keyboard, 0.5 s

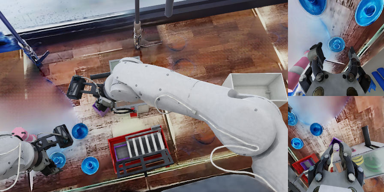R -155 804 313, -48 87 9, 17 -1 98, 19. L -304 864 125, 18 98 11, 53 0 -85, 77. Camera 898, 0 92 38, 100 0 0

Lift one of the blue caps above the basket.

R> a1 f6 s4 k1 q1 z17 L> d1 f20 s1
